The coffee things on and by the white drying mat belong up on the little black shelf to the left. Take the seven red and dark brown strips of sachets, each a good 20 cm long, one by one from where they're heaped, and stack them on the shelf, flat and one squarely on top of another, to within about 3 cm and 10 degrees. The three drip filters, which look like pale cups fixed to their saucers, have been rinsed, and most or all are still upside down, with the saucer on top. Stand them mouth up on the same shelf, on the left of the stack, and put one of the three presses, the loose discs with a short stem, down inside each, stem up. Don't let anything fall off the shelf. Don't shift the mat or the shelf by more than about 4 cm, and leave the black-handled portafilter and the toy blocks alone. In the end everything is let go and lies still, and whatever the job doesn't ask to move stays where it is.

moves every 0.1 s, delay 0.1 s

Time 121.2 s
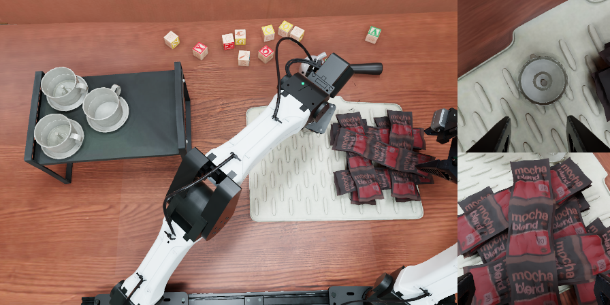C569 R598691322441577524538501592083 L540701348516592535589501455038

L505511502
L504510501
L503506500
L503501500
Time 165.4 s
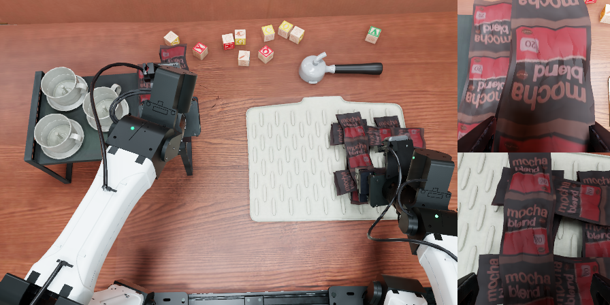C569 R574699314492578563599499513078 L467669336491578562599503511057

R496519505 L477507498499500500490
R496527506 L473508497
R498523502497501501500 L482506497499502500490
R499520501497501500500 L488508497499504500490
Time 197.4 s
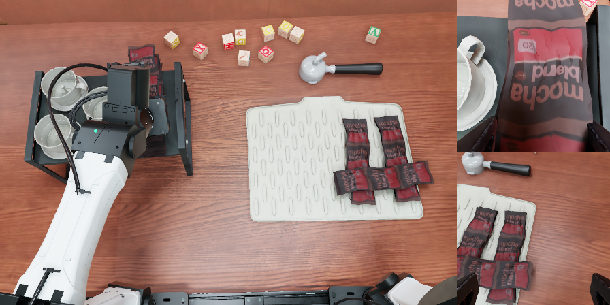C569 R615663315485572568598501520077 L452671337489578562599503513057

L504506492499503498490
L504504493500503498490
L504502493500503498490
L504502493500503498490
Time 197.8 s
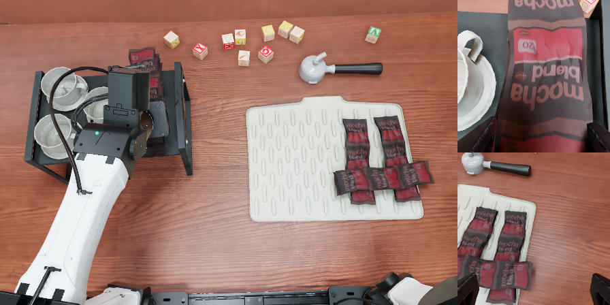C569 R615663315485572568598501520077 L452672337490578562599503513057

L504502493499503498490
L504501493499503498490
L503501494
L502501496
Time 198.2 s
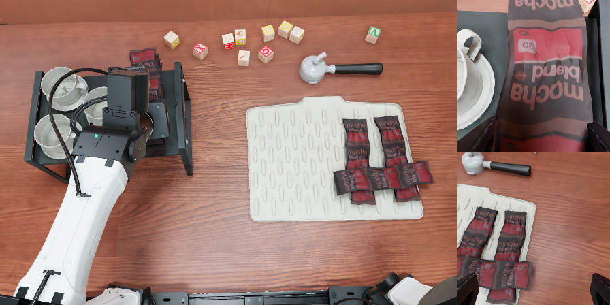C569 R615663315485572568598501520077 L453672336491578562599502511057

L501502497
L500502498
hold
hold
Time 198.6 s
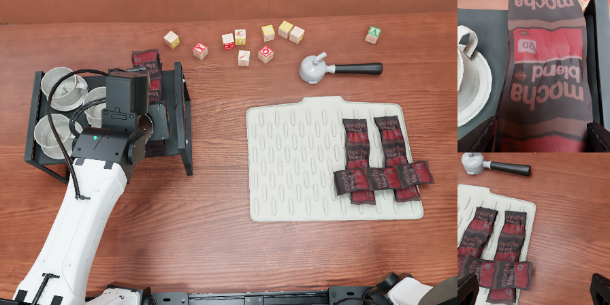C569 R615663315485572568598501520077 L453672335492578562599501510057

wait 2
L500501500500499500518
L500501500500499500518
L500501500500499500516
hold
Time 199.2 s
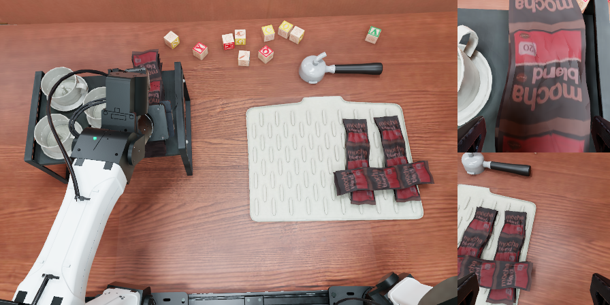C569 R615663315485572568598501520077 L453672335493578562599501510073

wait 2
L502494501501500500500
L503486503502500500500
L504471500503501500500
L505455499504501499500
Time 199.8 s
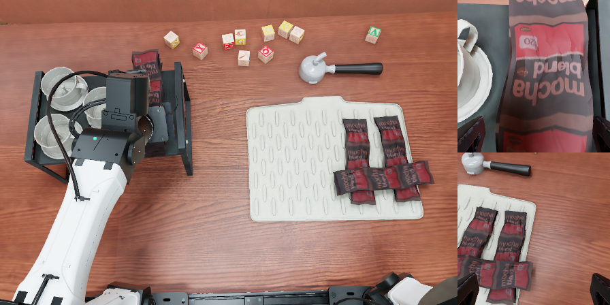C569 R615663315485572568598501520077 L453672334492580559599502510074

L505458502506501499500
L517461502507505499500
L528469498504510499500
L538474497503514499500
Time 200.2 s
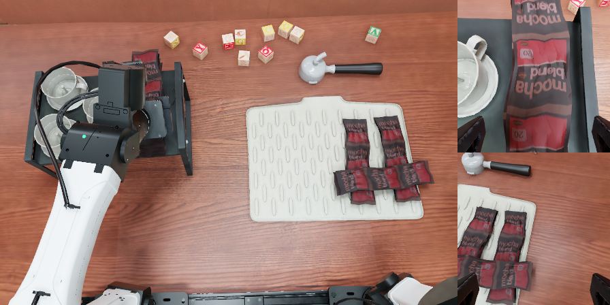C569 R615663315485572568598501520077 L456662332495579561600502506074

L542477498504515499500
L545487497503517500505
L546493497502519500505
L546498497502519500500
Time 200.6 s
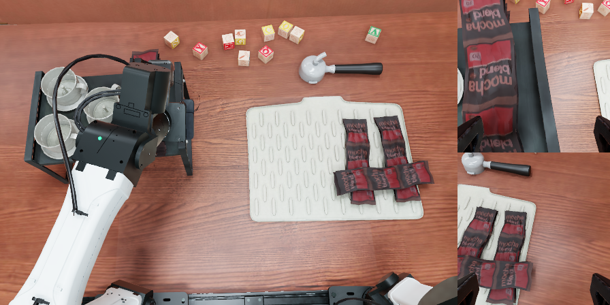C569 R615663315485572568598501520077 L469659330505578562600501491078

L547502497502519500500
L547508497501520500500
L546516495499520501500
L546522494498520501500
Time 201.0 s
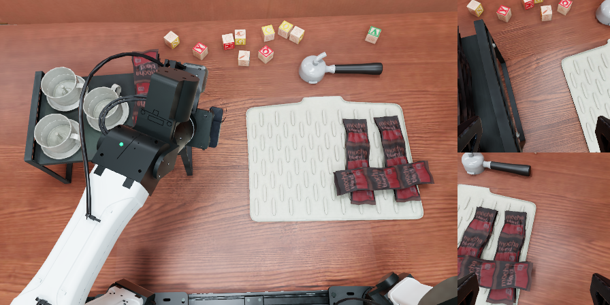C569 R615663315485572568598501520078 L483659329517576563596501472078

L547523494498520501500
L547522493498519501500
L546522493498519502500
L546522492498520502500
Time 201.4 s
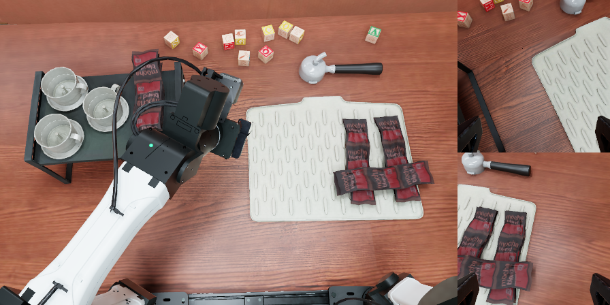C569 R615663315485572568598501520078 L497664327529576558589501455078

L546523492498520502500
L546523492498520502500
L546524491498520501500
L546523491499520501500
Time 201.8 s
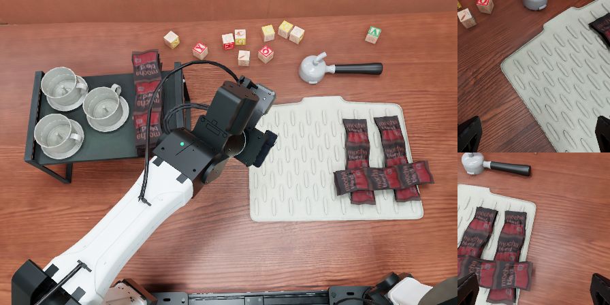C569 R615663315485572568598501520078 L510670326538577551580501440078

L546522490499520501500
L546523490499520501500
L547521491499520501500
L548518492500521500500
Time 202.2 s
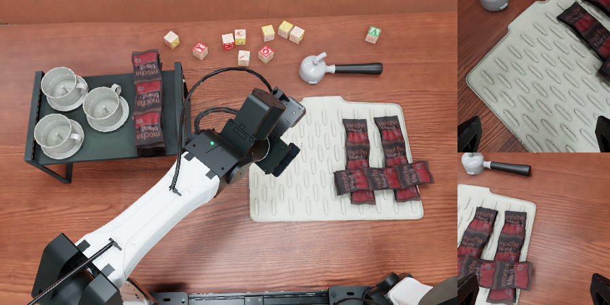C569 R615663315485572568598501520078 L524679322545579541566501425078

L550513493501521499500
L551510493502521498500
L551510493502521498500
L551511492501521498500
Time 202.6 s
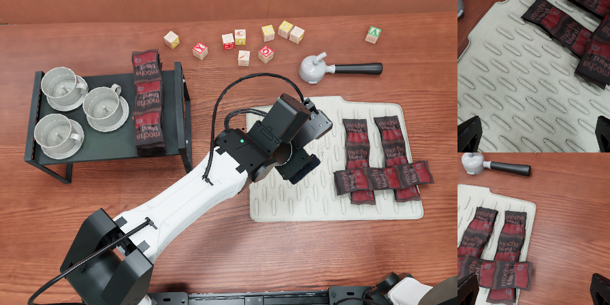C569 R615663315485572568598501520078 L535684321551579533553501415078

L551512492501521498500
L551513492501521497500
L551513492501521497500
L551513491501521497500
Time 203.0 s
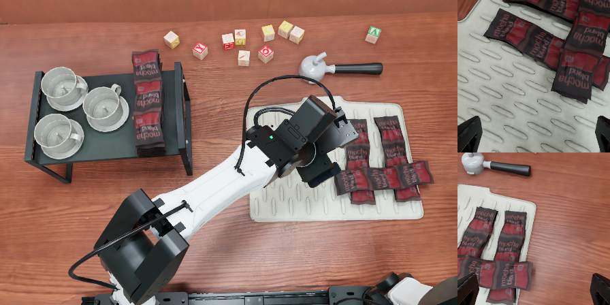C569 R615663315485572568598501520078 L548690319556580522537500407078

L549513490501521497500
L537509491501516498500
L531511491500514499500
L529511492500512499500
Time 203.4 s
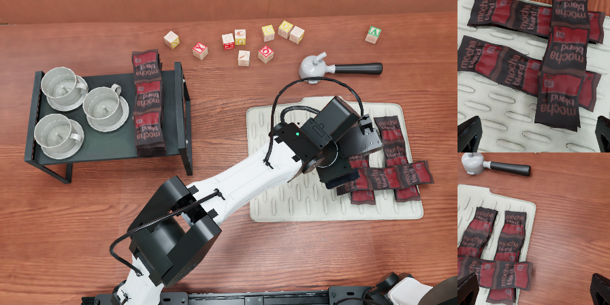C569 R615663315485572568598501520078 L560694318560579514522500402078

L529513493500512498500
L524513492500510499500
L520513493500508499500
L518511494500507499500
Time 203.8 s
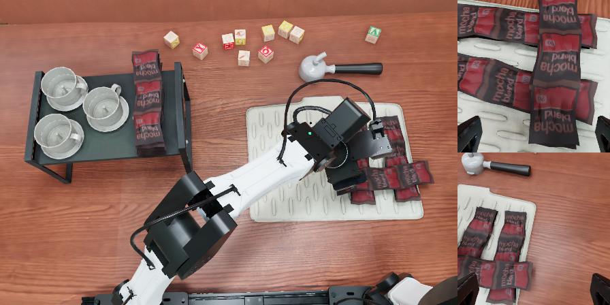C569 R615663315485572568598501520078 L564697317560579510516500401078

L517510495500506498500
L516510495500505498500
L516510496500505498500
L516511496500505498500
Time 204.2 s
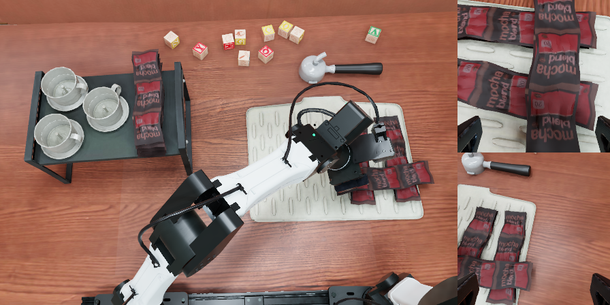C569 R615663315485572568598501520078 L566700316560579509515500401078

L516510496500504498500
L515507496500504498500
L513504496500504498500
L513502497500504498500
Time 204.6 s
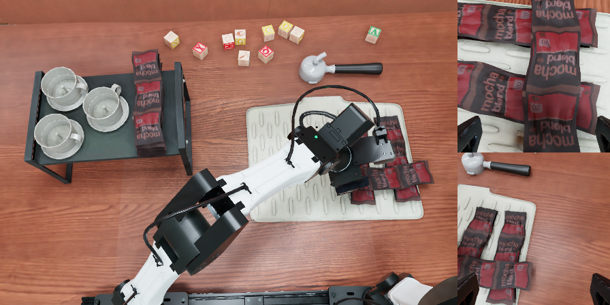C569 R615663315485572568598501520078 L567702316560579508514500401078

L512502497500504498500
L512503497500504498500
L511504497500503498500
L509503496500503499500
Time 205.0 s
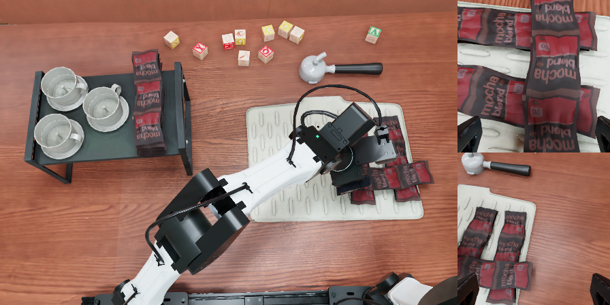C569 R615663315485572568598501520078 L568702316561579508513500401078

L506501497
L503499499
hold
hold
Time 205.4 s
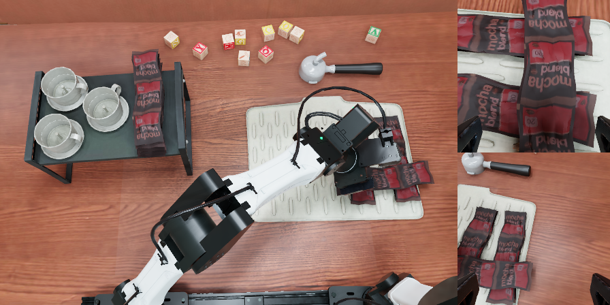C569 R615663315485572568598501520078 L570702315562578507510500401078

hold
L502506499
L505512497
L508520495
L508524494
L506526494
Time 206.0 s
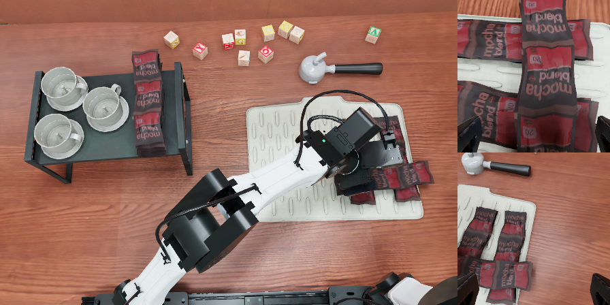C569 R615663315485572568598501520078 L574706314563577506508501400078

L502523496498498502500
L500520498498497502500
L499517499498497502500
L498517499498497502500
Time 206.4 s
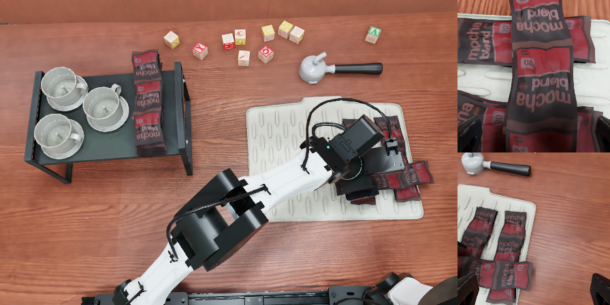C569 R615663315485572568598501520078 L575710314564577506508501400078

L498518499499497502500
L499517499499497502500
L497518498498497503500
L496518498498497504500
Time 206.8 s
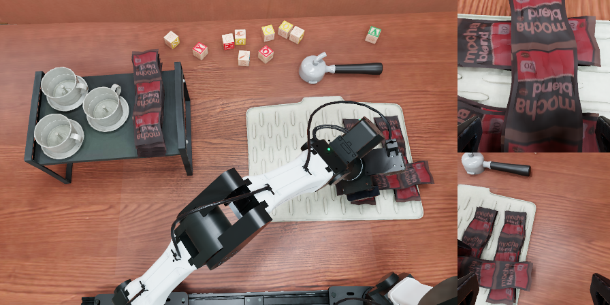C569 R615663315485572568598501520078 L576713314564577506508501400078

L496514499499497503500
L496509500499497502500
L496507501499497502500
L495507500499497502500
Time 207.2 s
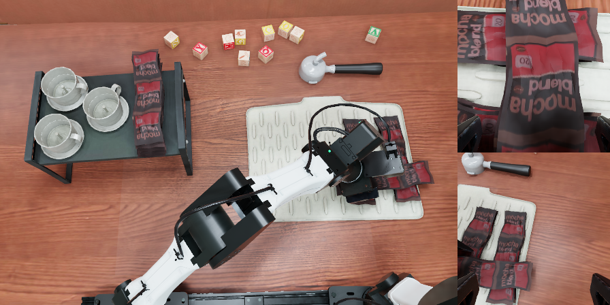C569 R615663315485572568598501520078 L577714313564577505508500400078

L496507501499497502500
L495507501499498502500
L496507500
L496507499
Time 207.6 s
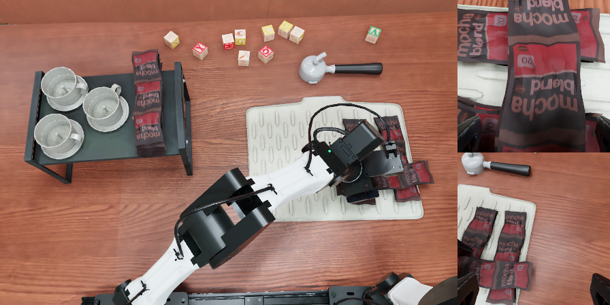C569 R615663315485572568598501520078 L576715314563577506510500400078

L497505500
L498503500
hold
hold
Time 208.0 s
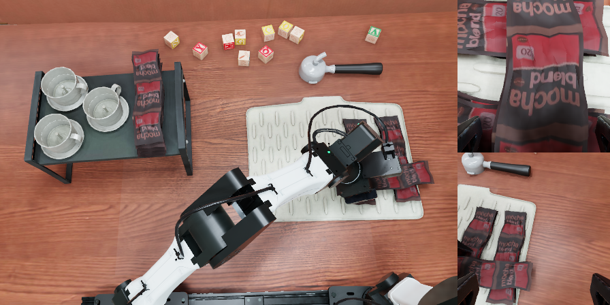C569 R615663315485572568598501520078 L576716313562578506510499401078

hold
L500500500500500500460
L500500500500500500460
L500500500500500500460
L500500500500500500460
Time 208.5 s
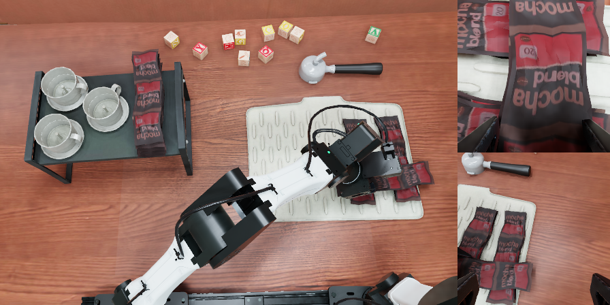C569 R615663315485572568598501520078 L576716314562578506510500401054

L500500500500500500460
L500500500500500500460
L500492501501500499490
L501485501
L499470501502499498490
L498455501502499498490
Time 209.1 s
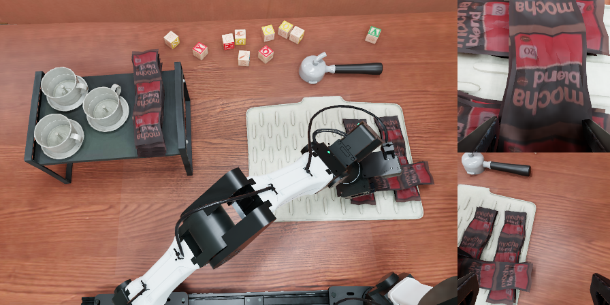C569 R615663315485572568598501520078 L575716313562578506510499401054

L499454502502499497490
R496504500500501500500 L492447508504494496490
R492507499 L485441513505489494490
R490509498500502501500 L481438513505487493490
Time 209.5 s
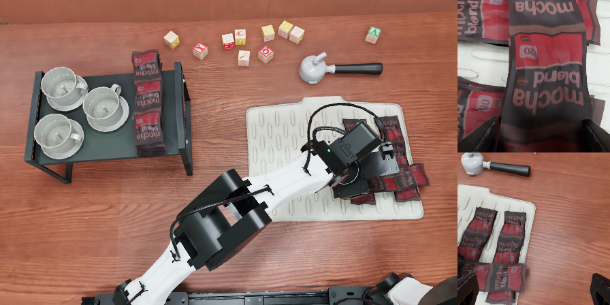C569 R615664315486572568598500520078 L570711312558581507515498401054

R483514496498503501500 L477435515505485493490
R480517496498504501500 L472439518504483493490
R478521495497505501500 L467442520504481494490
R480522494496507501509 L465443520504480494490
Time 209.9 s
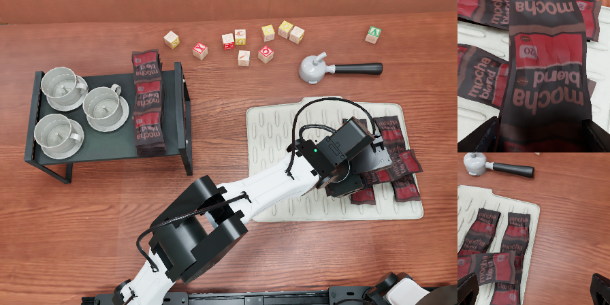C569 R610667315487571569598499520078 L562702314557581516528499404054

R481523493495507502509 L465443519504480495490
R482524493495508502500 L464444518504480495490
R483524493496508501500 L463445518504480495490
R483524493495508501500 L462446517504480495490
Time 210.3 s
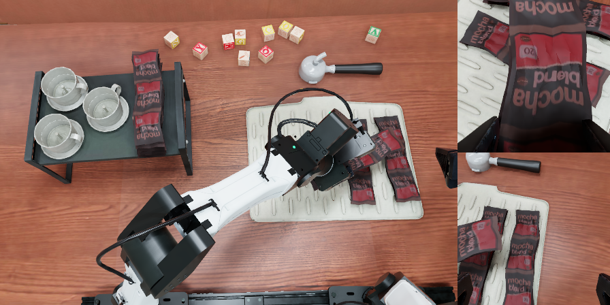C569 R603672315489572569599499517086 L551693317553581527545500411054

R484523493495508501500 L461447517504480495490
R484524493495508501500 L461448517504480495490
R484526493496508501500 L460449517504480495490
R487523493496508501500 L467455514505483495490
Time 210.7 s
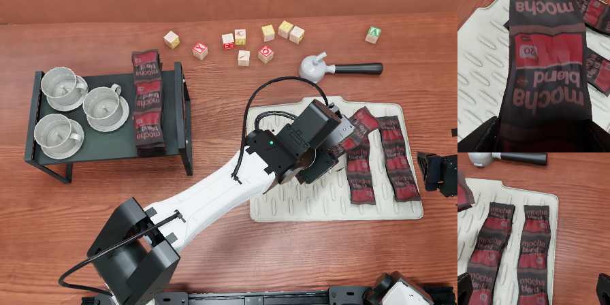C569 R595678314491573568599500513086 L538682321546581537562500422054

R486524493495508501500 L467457514505483496490
R485525493495509500500 L464458513504483496490
R483527492495509500500 L459457514505481496490
R484528492496510500500 L458453516506480495490
